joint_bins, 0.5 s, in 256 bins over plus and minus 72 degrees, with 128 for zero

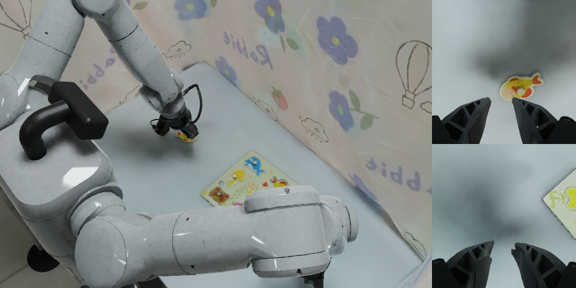R joints 47 -50 -92 -105 6 -22 27, 356 -360 74, 0 1 -100, 62 79 0, 27. L joints -38 -76 79 -114 7 2 -17, 405 188 52, 29 1 -96, -5 100 0, 26. Camera -77 -540 1112, 39 48 -79, 77 -63 0

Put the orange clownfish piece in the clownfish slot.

128 128 128 128 128 128 128 87 130 131 130 128 125 136 127 84
